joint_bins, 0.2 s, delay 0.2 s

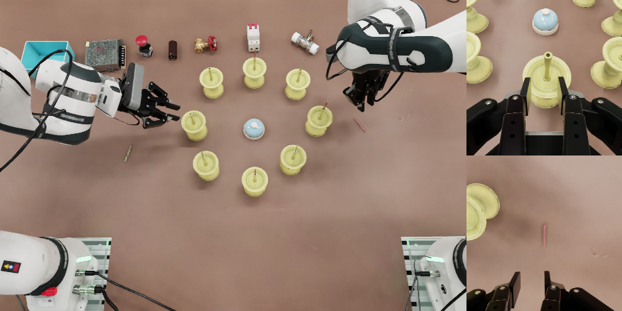R joints 34 18 -6 -117 0 112 -4, 421 -313 136, -34 -21 -92, 53 -85 0, 32. L joints -9 12 -10 -143 -86 132 145, 411 224 126, -1 -79 -62, -100 0 2, 31. Camera -36 21 1051, 32 4 -95, 0 -100 -4

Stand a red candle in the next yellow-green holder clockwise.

128 134 128 127 129 134 127 93 128 128 128 128 128 128 128 91
